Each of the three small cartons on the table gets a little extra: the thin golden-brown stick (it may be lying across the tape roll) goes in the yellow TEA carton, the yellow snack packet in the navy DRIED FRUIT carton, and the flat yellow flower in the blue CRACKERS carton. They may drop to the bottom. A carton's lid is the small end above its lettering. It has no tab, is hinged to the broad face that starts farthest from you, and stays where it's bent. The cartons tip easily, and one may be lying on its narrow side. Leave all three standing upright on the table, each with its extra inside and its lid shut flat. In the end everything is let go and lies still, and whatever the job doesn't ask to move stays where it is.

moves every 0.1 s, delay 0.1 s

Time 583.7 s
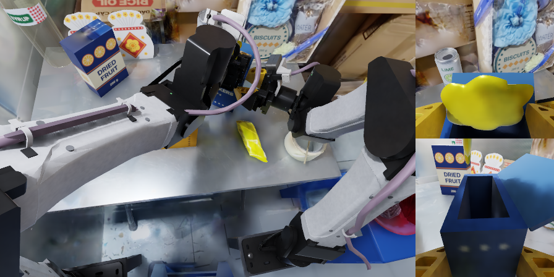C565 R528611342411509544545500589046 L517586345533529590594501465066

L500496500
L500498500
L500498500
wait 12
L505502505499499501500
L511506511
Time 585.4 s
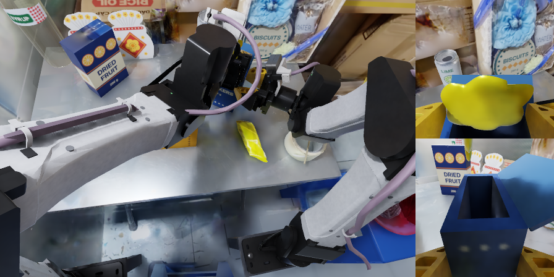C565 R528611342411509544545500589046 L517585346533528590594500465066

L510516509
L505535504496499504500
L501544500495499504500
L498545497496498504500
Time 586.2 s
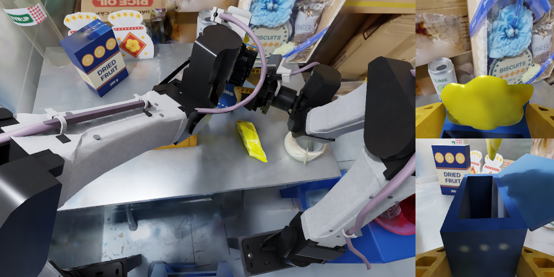C565 R528611342411509544545500589046 L520586349534523591594499465070

L496534496494499505509
L496534496494499505500
L497529496494499504500
L498518498497499503500
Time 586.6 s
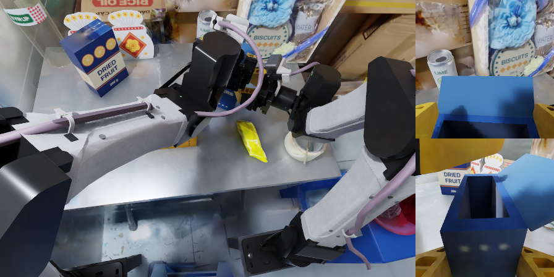C565 R528611342411509544545500589046 L520592348533528590594501466079

L499507499
L499503499
L499490499
L500479500
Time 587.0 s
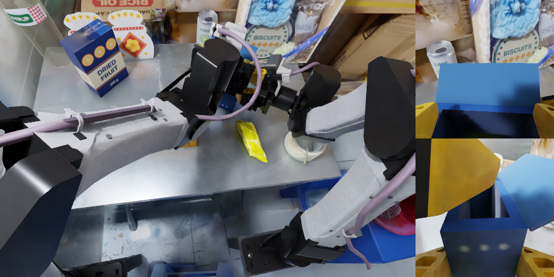C565 R528611342411509544545500589046 L519595347531530590594502467079

L499472502501508499495
L500459506504516496495
L499452511506523494490
L494449516507526494490
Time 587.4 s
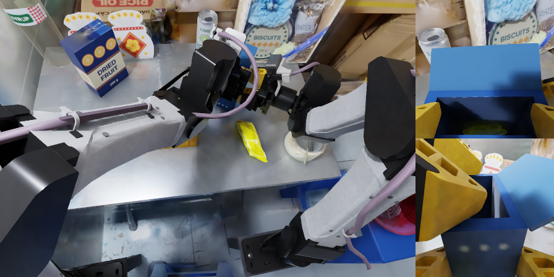C565 R528611342411509544545500589046 L518598348539537585591502458071

L494450519507528494490
L497454518507530494490
L498461518507532495490
L497475519506532496490
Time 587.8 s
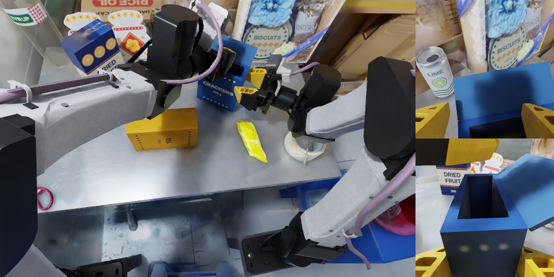C565 R528611342411509544545500589046 L512589355558532575579500439055

L497491518504533497490
L496497516504533498490
L497497514505533497490
L497494513507533496490
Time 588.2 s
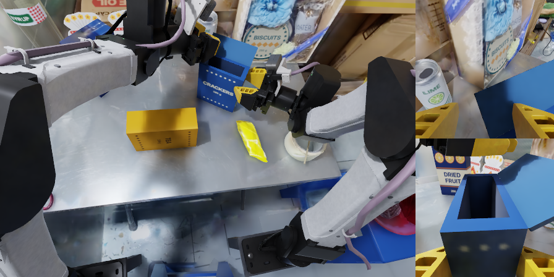C565 R528611342411509544545500589046 L509594363576534556560496420040

L498494510507531496490
L498495507508528496490
L498493504508524496490
L498492503508520496490
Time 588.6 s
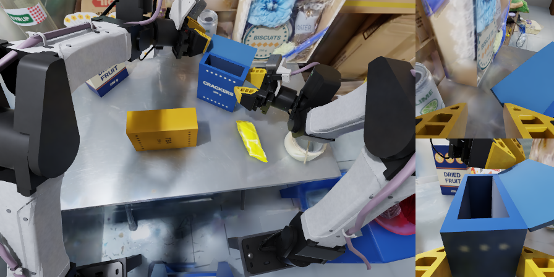C565 R528611342411509544545500589046 L508599367588533535539494408025

L497490502509517495490
L497488503509514495490
L496489502507513496491
L495490503506511496493
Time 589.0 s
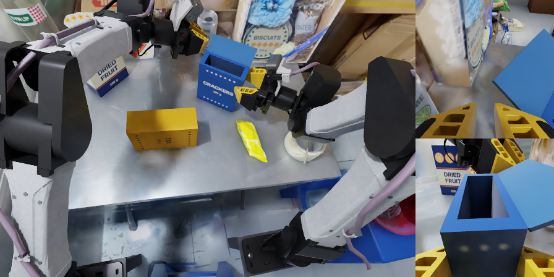C565 R528611342411509544545500589046 L508602368592532523526495404009

L495491504507511496495
L494490504507509496495
L494488503507507496500
L494485502506505496500
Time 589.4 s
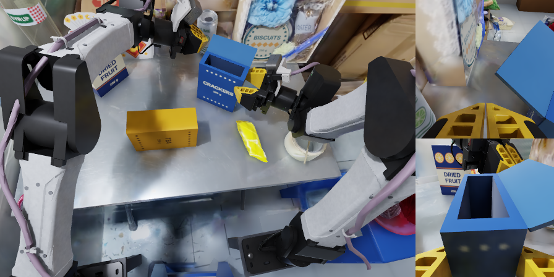C565 R528611342411509544545500589046 L508604369594531517519496402000

L494483502505504496500
L494484502505503496500
L494486503504502497505
L495489502503502498500
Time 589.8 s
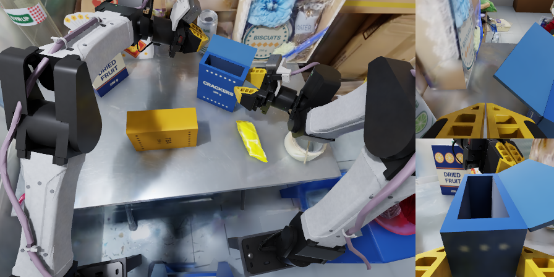C565 R528611342411509544545500589046 L507602369594529516517498401000

L497492501502501498500
L500497500
hold
L500503499
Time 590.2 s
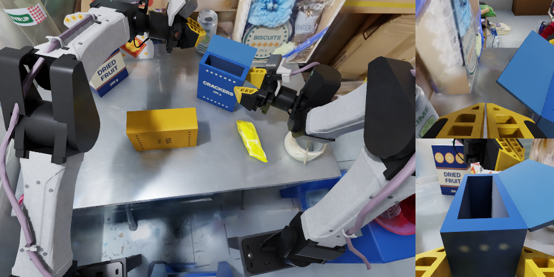C565 R528611342411509544545500589046 L507599369595527515516501401000

L500503499
L500503499
L500503499
L500503499
L500503499
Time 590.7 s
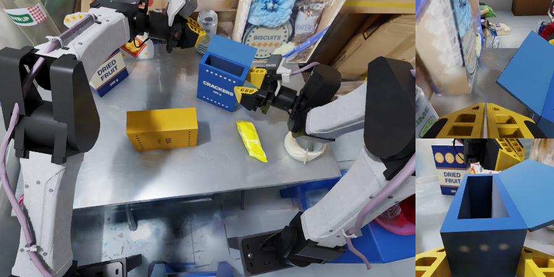C565 R528611342411509544545500589046 L507600369595527515516501401000

hold
hold
hold
hold
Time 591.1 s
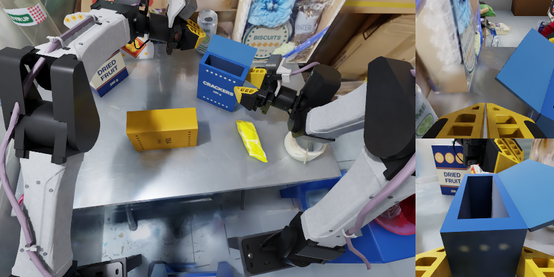C565 R528611342411509544545500589046 L507601369595527515516499401000

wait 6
L505507502499501500500
L509515503
L515514500
L520511497
L524506492497501500500
L525503488496501500500
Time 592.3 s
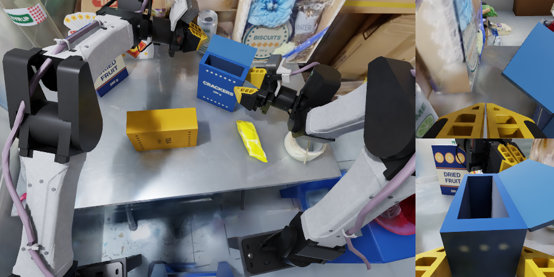C565 R528611342411509544545500589046 L510605369595527515516499401000

L517490490
L507480492
L502467494
L501459494503500500500
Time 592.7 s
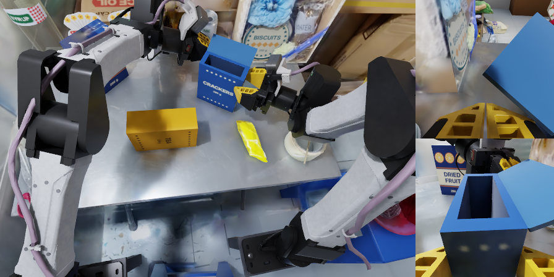C565 R528611342411509544545500589046 L513608367595528514516494401000

L500454491504501499500
L500449489506502498500
L499446486507502497500
L500446482507503497500
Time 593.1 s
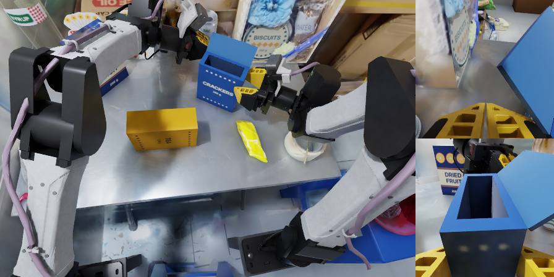C565 R528611342411509544544500590046 L512605366594531516519492402000

L500451479507504497500
L500458478506504497500
L499468476503504505500
L499473474502504513500
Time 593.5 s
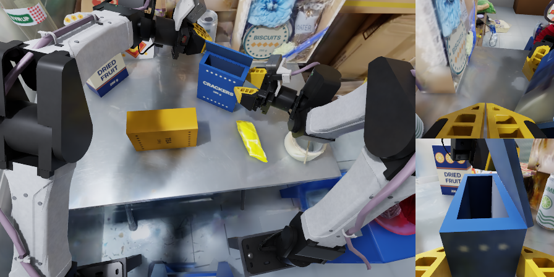C565 R528611342411509544545500590046 L509599361593533515520489403000

L501472476507505517500
L506469478513507518500
L511478482513508518500
L515485486513508518500
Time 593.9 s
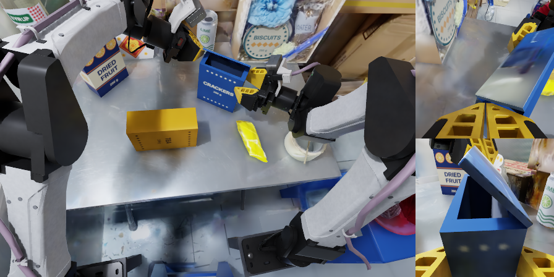C565 R528611342411509544544500590046 L507600353584553510521485403000

L513488493512507515500
L510494497511505509500
L508498499509504504500
L505504497506503502500
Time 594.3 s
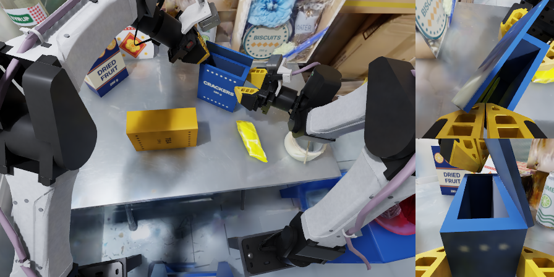C565 R528611342411509545545501589046 L509600352578562511519494402000

L504501494504503501500
L504502493503503501500
L504505493502503501500
L504507493501503501500
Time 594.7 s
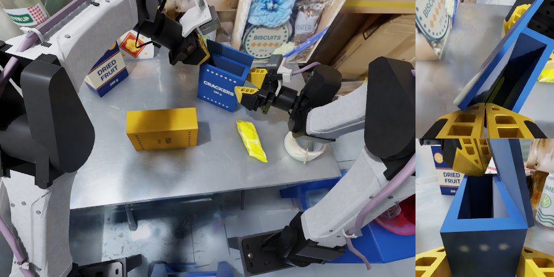C565 R529611342411509545545501589046 L509600352578561513518497402000

L504509493500503502500
L504509493500503502500
L504508493
L504509493
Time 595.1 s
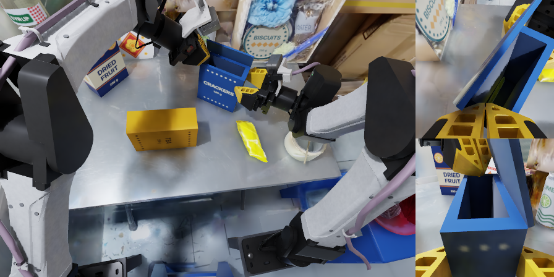C565 R529611342411509545545501589046 L509600352578561513518498402000

L504508493
L504508493
L504508493
L504508493
L504508494
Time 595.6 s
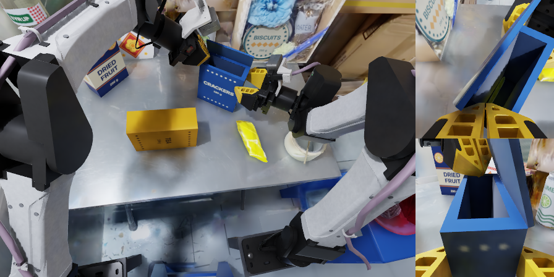C565 R528611342411509545545500589046 L509600352578561513517499401000

L504508494
L503494489498497502500
L502480484498493503500
L504469481497486504500
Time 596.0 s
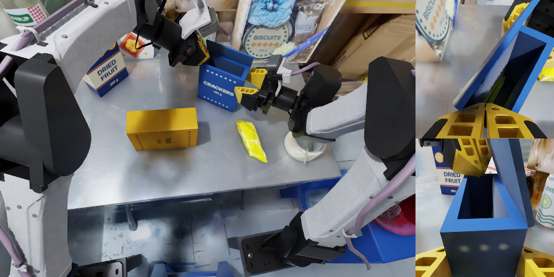C565 R528611342411509544545499590046 L509600350577562514519499402000

L507460483497480504500
L508456492499479502520
L506456499500479501520
L505464504500481501512
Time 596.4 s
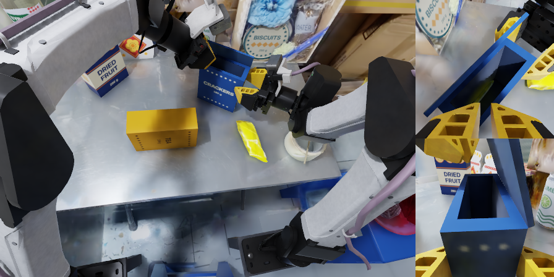C565 R528611342411509545545500589046 L512592346571566525535498406019

L505472505499481501500
L507475509500482501500
L509472512502482501500
L510469516504481500500
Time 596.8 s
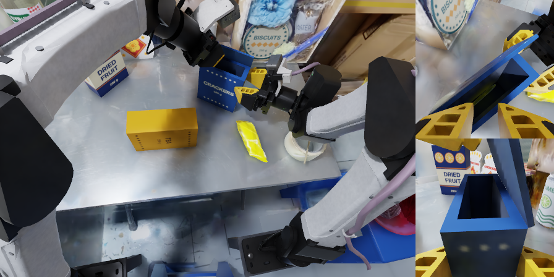C565 R528611342411509545545500589046 L514592347563571532550495413019

L512467519505481500500
L511475520504481500500
L509483521502481500500
L508496521500481501500
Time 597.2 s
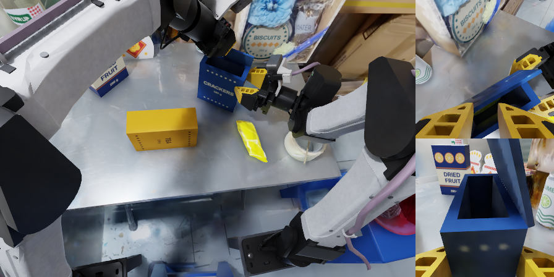C565 R528611342411509545545500589046 L518584350557569544563498422019

L507503521499480502500
L505511516500485501500
L502517512501490500500
L499515507501494500500
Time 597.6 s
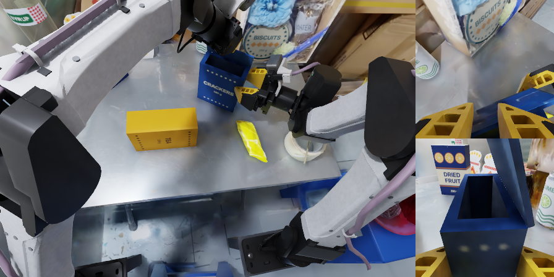C565 R528611342411509545545500589046 L520588355549570552573499432019

L496516499499496501500
L496507495
L496499491
L495489489
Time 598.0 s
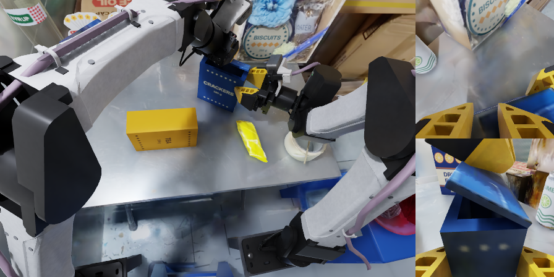C565 R528611342411509545545500589046 L519599354546574549574498433019

L496480489504499498500
L496486488504499498500
L497490487504499498500
L498491489503499499500
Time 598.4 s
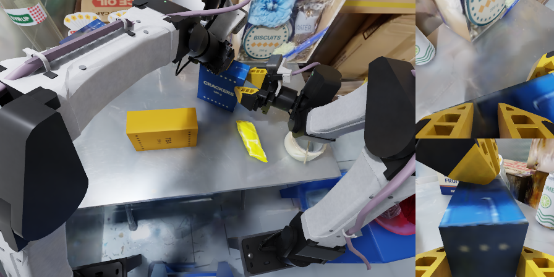C565 R528611342411509545545500589046 L517599351547572551575499433019

L498495490
L499499492
L498501492
L499501493
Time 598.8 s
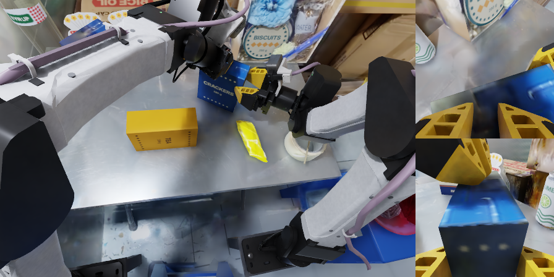C565 R528611342411509545545500589046 L517599349548570553575500434019

L499504493
L500507494
L500510494
L500513494
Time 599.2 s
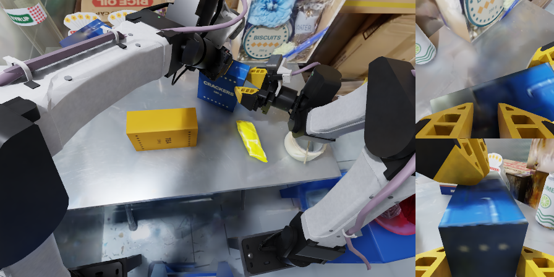C565 R528611342411509545545500589046 L516599349548569554575500434019

L500514493497499501500
L500514493497499502500
L500514493496500502500
L500514494496500502500
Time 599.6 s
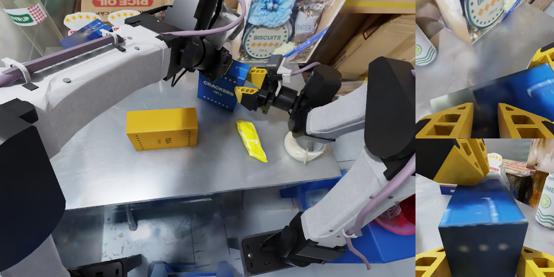C565 R529611342411509545545500589046 L516599349549568555575500434019

L500514494496500503500
L500514494496500503500
L500513494496500502500
L500513494496500502500
L500513494496500502500
L500498494496500503500
L500483494496500503500
L501467496
L503467502
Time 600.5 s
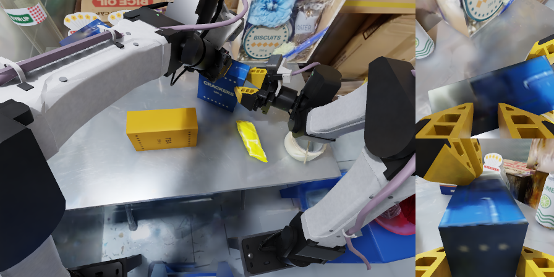C565 R529611342411509545545500589046 L515599345545574549575498434019

L491466504508498496540
L477470500511497494540
L464472493512496493540
R500497500 L456467492513495492527
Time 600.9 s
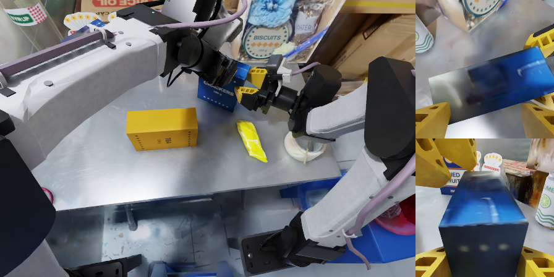C565 R529611343411509545545500589046 L511598343546571553576499435070

R499495500 L454466492514495492516
R499492500 L457470490513496493500
R494492503 L459475489512497494500
R488492505 L459478490512498494500
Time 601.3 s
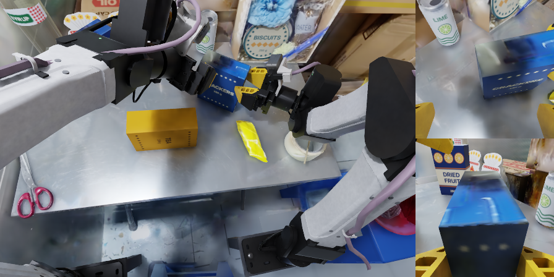C565 R529611343411509545546501589046 L496594339546562563581500441086

R483491507 L459478491512498494500
R479492507 L459480491512499494500
R478493508 L459481491513499494500
R478495509 L460482490513499494500
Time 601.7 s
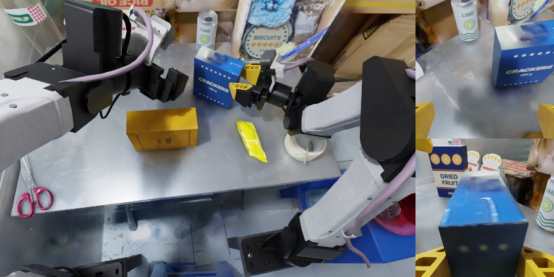C565 R523609345412510546546500589046 L481594336546554571584500446086

R480499508 L461485491512499494500
R483503507 L461486492512499495500
R485505506 L461487492512500495500
R489506505 L461489493512500495500
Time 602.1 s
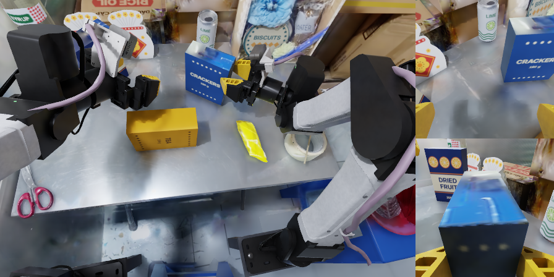C565 R518609347412509546546500589046 L466595333544545578587499451086

R492505503 L462490494513500495500
R495506501 L463492495512500496500
R495503500 L464494497511501496500
R495502499 L463496499511501496500
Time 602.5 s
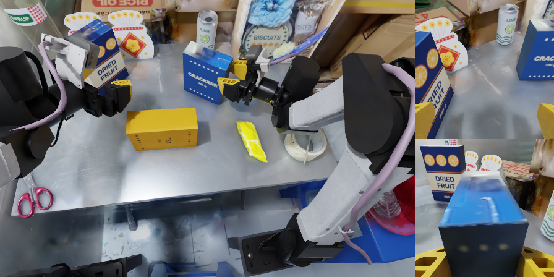C565 R518611348412510547547500588046 L452596331542533584589499455086

R495501499500497501490 L463502501510501496500
R495501499500497501536 L464510503508501495500
R495501499500497501536 L464511506507500495500
R495503498499497500521 L464511508506500494500
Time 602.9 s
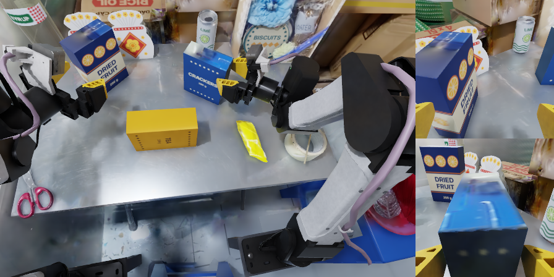C565 R518609349412508547547498588080 L438599333540522589591502458086

R495506496497497500500 L465510511506500494500
R496506496498498500500 L465510515506500493500
R498504497 L464506519507499494500
R506503495 L474496517506500496500
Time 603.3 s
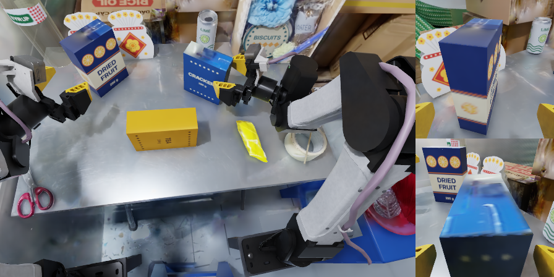C565 R517610349411509545545500589081 L427606335538515591592498461086

R513502493 L484489513505501498500
R524502488 L492483509505502500500
R534502484 L493483509505501501500
R523497472499502499491 L492485509505500501500
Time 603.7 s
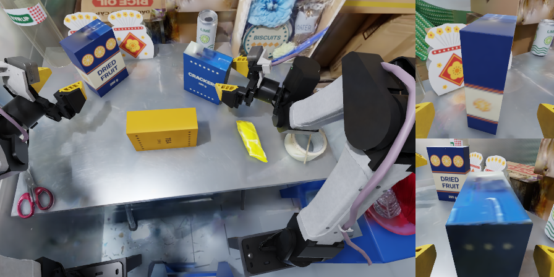C565 R521612347411509544545502590081 L425607336539514591592496461086

R506488461501502499491 L492485509505500501500
R495481458503502498482 L493489507504500501500
R487481461502503498482 L496494503
R480483464501505498482 L498498501
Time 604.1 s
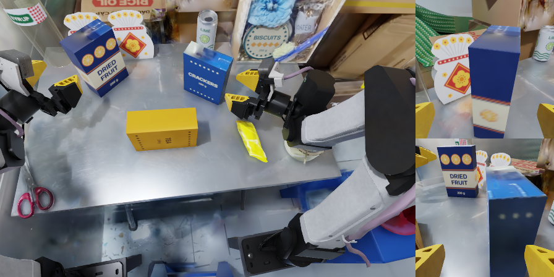C565 R522608334411510545545502589057 L423604338539510591592498461086

R479487468500507498482
R477489474499508498482
R475489479498510498482
R475490483497510498482
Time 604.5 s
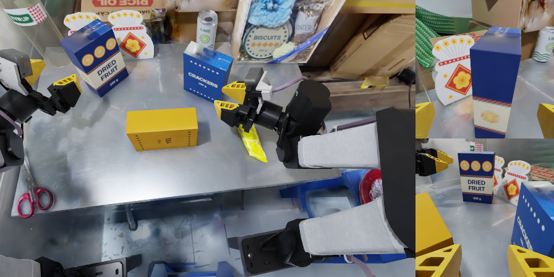C565 R511603323411511545545500589030 L423603338539510591592498461086

R474491487498511498482
R473492492498512498484
R473494493497512499488
R474494497498513499492
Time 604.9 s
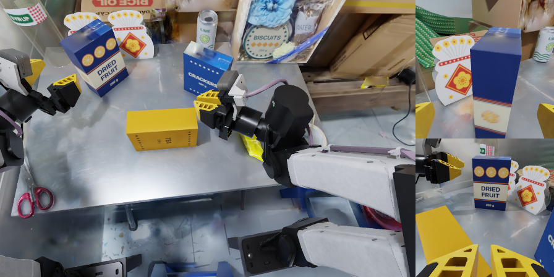C565 R497600317412514546546500589002 L423603338539510591592498461086

R473494499498513499500
R473492502499513499500
R471485506501513500500
R471483509501513500500
